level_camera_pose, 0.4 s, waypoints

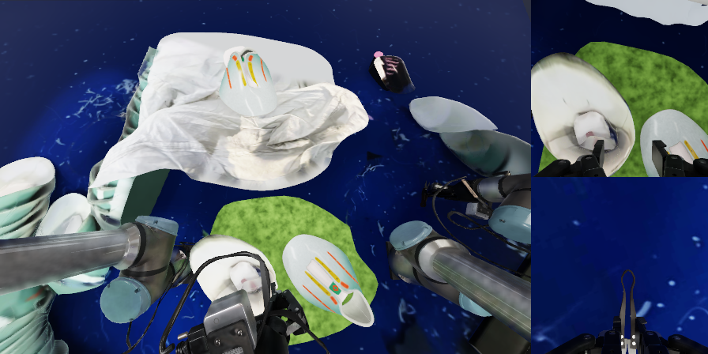R 689 623 34, 0 100 0, -93 0 37, 17. L -8 321 -181, 0 100 0, 94 0 34, 54. Camera 663, 1 99 16, 100 -1 0
R672656259500600500407500537017 L498580205500600500594500534054

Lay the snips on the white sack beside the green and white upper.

R661636284500600500412500548000
